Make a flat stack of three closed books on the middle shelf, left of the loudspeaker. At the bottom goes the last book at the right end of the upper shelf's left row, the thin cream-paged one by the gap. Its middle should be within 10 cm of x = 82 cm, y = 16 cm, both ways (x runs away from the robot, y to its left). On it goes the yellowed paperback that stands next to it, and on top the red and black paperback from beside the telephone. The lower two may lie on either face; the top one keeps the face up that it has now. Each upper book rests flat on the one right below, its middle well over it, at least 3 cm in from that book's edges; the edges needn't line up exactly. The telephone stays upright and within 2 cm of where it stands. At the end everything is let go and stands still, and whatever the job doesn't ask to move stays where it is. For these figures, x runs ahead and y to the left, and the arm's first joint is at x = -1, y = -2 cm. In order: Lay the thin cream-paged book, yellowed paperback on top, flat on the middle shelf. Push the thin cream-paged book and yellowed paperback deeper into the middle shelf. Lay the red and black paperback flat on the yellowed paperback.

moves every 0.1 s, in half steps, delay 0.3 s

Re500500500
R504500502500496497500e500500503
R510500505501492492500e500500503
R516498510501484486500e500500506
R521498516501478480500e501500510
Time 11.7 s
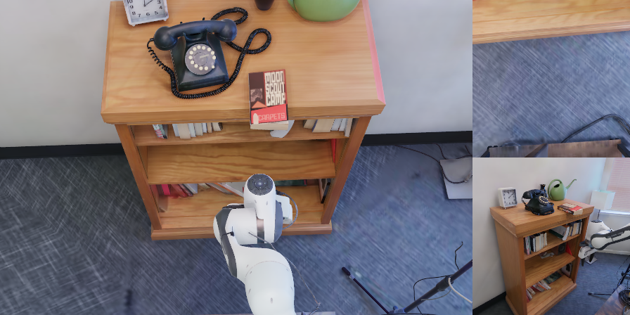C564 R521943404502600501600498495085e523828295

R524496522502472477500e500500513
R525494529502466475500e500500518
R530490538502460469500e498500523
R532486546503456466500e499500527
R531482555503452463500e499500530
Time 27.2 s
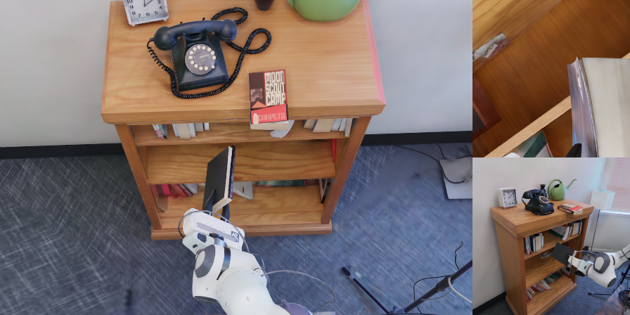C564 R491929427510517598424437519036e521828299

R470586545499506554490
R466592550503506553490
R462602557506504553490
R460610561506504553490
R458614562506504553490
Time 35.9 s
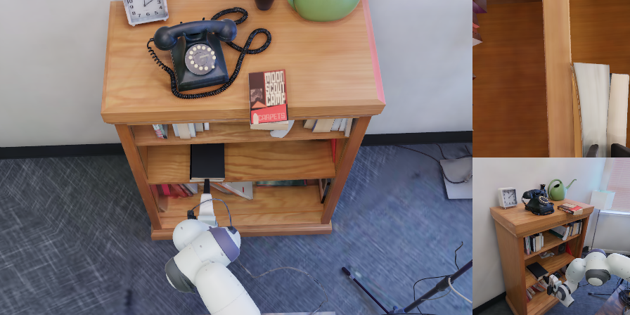C564 R477999479500500600504400500011e480901367

hold
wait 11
R501484452
R503468408
R511440377497502500540
R519414362496504501540
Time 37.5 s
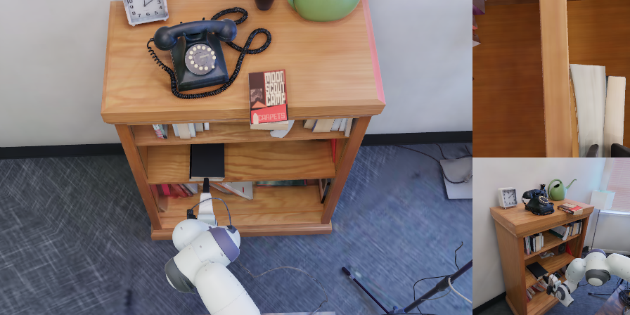C564 R476999479499500600504400500011e479899365

R532380380493506501540
R547354401493508501531
R560336419491510502517
R568330429491512502505
R566334430490512501500
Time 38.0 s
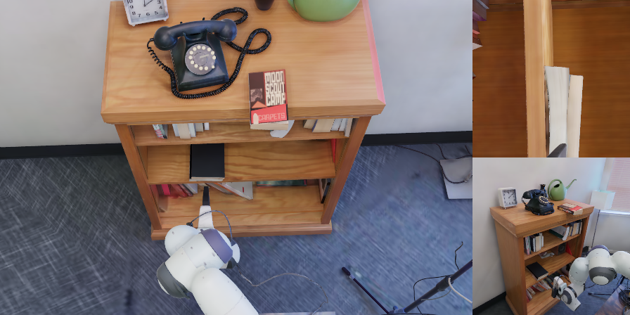C564 R478999461500501600502400501070e477885359

R561338429489510499500
R557342428487508498500
R552344429486508496500
R551344430488506495500
R549342431489504496500
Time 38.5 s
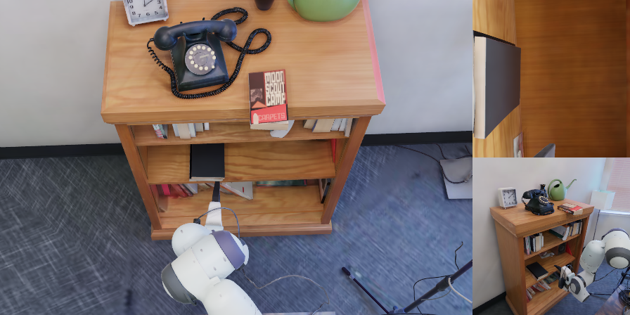C564 R489974454508503600503400503075e485860348

R546338437492502497500
R544336444495500497500
R540332455
R538330462502496496500
R541328468505496496500
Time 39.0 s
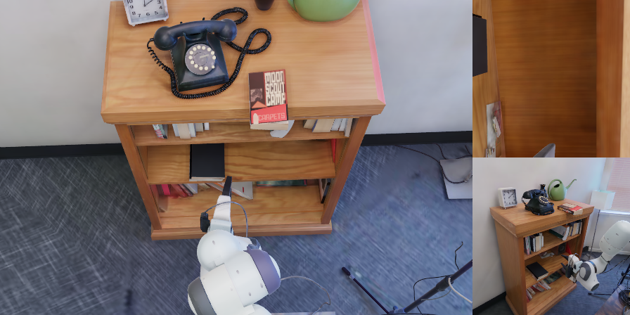C564 R499948446516509598503400509075e504837329

R543328471506496495500
R545328472506494495500
R545328472508494493500e596510351
R545328472509496495500e579518358
R543326473510496494500
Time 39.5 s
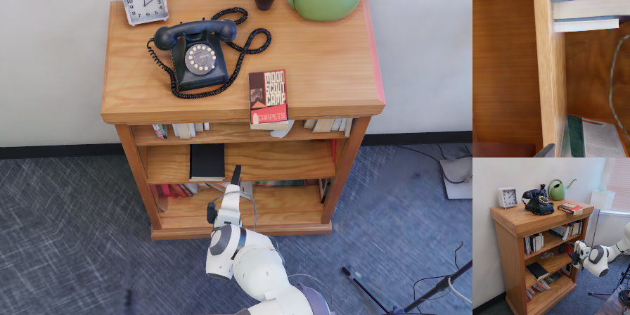C564 R507916443517509598504400509075e530829304

R540324476511498491500
R540324482509498492500
R540324482509500492500
R539324485509500492500
R539326485508502491500
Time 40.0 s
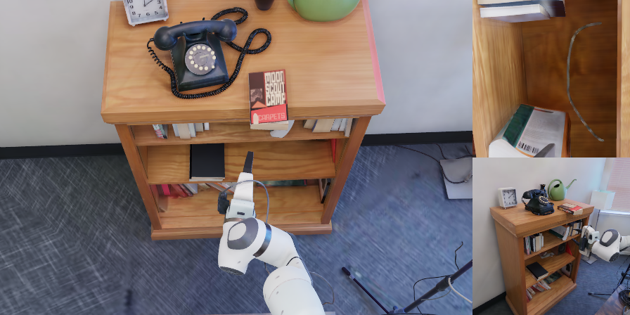C564 R516888440516506599504400505075e543832283

R539328485508502491500
R526374488506502492500
R513422491503500492500
R502464493501500492500
R498482494501502492500
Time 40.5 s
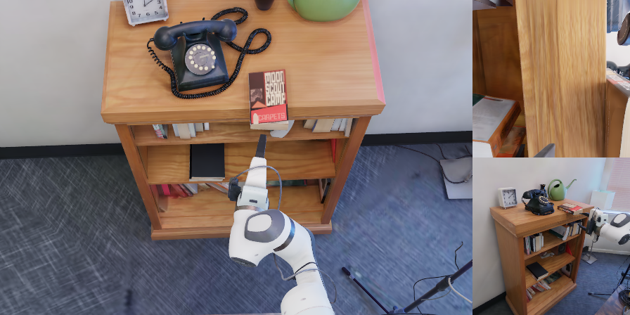C564 R523861438517502599504400502075e547835272

R499484496501502492500
R499484496501502492500
R502486496502502493500
R502488499
R502492499
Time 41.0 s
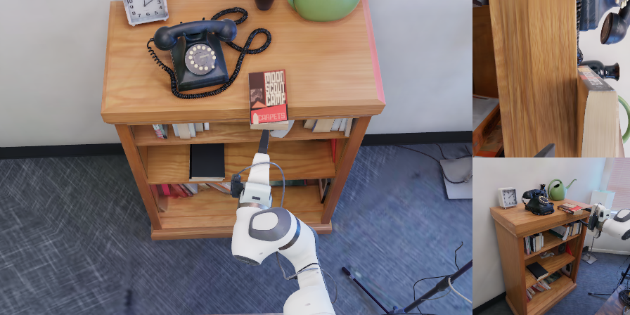C564 R524855437517501599502400501075e546836270

R503494500
hold
hold
hold
hold
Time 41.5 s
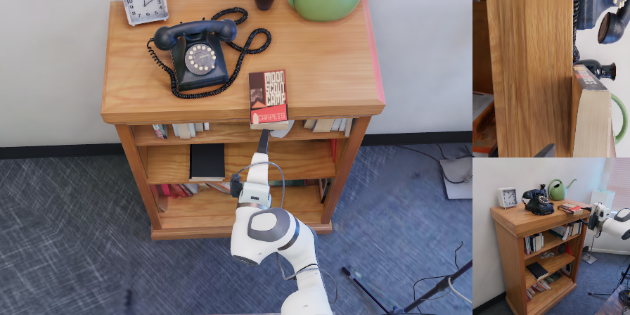C564 R524854437517500599500400500075e545836269

hold
R508504525500500500486
R515508548500500500486
R517510569500500500493
R512514585
R500514574
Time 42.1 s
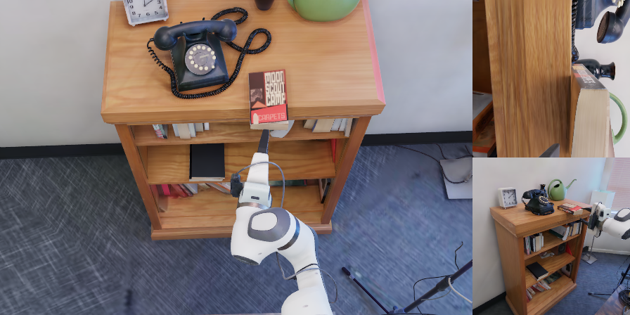C564 R526854438518500598500400500062e545835271

R494512573
R492510567
R496506559
R495506546
R493506535
